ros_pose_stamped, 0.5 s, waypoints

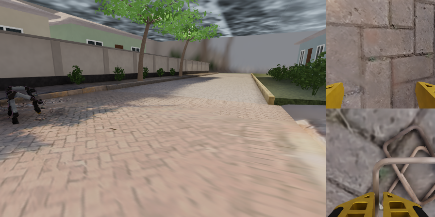R 297 -320 86, 21 3 -98, 15 -99 0, 4. L 335 254 218, 23 -44 -87, -39 -86 34, 71. Camera -216 -3563 759, 69 69 -22, 71 -71 0
right_pose: {position: {x: 0.2972, y: -0.3199, z: 0.0865}, orientation: {x: -0.992, y: -0.074, z: -0.106, w: 0.007}}
right_gripper: {position: 0.0040}
left_pose: {position: {x: 0.3351, y: 0.2538, z: 0.2181}, orientation: {x: 0.951, y: -0.169, z: 0.157, w: 0.205}}
left_gripper: {position: 0.0706}

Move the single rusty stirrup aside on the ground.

right_pose: {position: {x: 0.3583, y: -0.3531, z: 0.0811}, orientation: {x: -0.984, y: -0.159, z: -0.084, w: 0.015}}
right_gripper: {position: 0.0000}
left_pose: {position: {x: 0.3351, y: 0.2535, z: 0.2183}, orientation: {x: 0.951, y: -0.169, z: 0.158, w: 0.205}}
left_gripper: {position: 0.0710}
